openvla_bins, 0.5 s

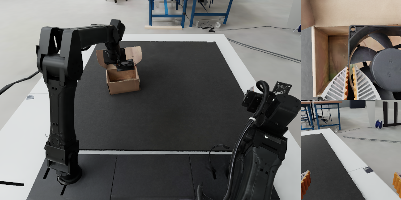R 412 -21 573, 47 -57 68, 88 33 -34, 90. L -174 -186 841, -9 27 96, 98 -14 13, 6. Camera 635, -1 -70 -72

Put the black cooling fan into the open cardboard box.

128 128 128 128 128 128 255 123 126 132 127 125 126 0
